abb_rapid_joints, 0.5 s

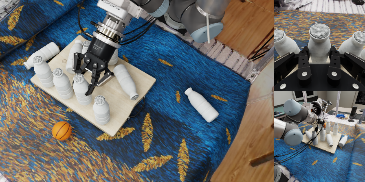R joints -29 -99 142 -181 -64 -21, 574 -22 127, 79 6 -62, 8 -100 1, 44. Camera 783 312 765, -42 -27 -87, -62 79 6
MoveAbsJ [-28.7,-98.5,141.8,-180.7,-64.4,-21.2], vmax, fine, tool0;
g_MoveTo 43.5;

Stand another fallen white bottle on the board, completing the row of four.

MoveAbsJ [-28.2,-91.6,143.1,-190.4,-64.2,-20.0], vmax, fine, tool0;
g_MoveTo 3.6;
